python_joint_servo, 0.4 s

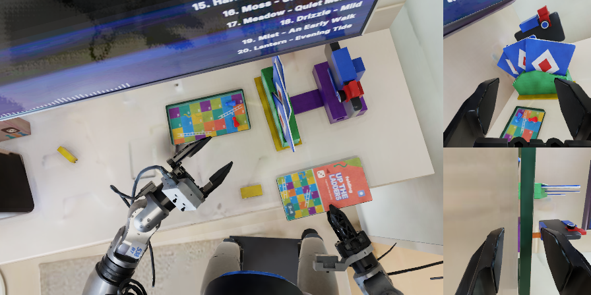R joints 22 -33 16 -3 -77 -18 -43, 183 -134 4, 86 51 0, 0 0 100, 36. L joints -1 58 2 -37 -28 3 -19, 272 85 160, 67 -75 -2, -66 -58 -48, 57. Camera 156 -6 850, 18 12 -98, 3 -99 -12
right.servo_j([0.383, -0.580, 0.274, -0.051, -1.346, -0.308, -0.752])
right.gripper.move(0.036)
left.servo_j([-0.024, 1.009, 0.038, -0.654, -0.490, 0.055, -0.324])
left.gripper.move(0.057)

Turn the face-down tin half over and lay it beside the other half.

right.servo_j([0.341, -0.553, 0.284, -0.052, -1.343, -0.300, -0.706])
right.gripper.move(0.032)
left.gripper.move(0.058)
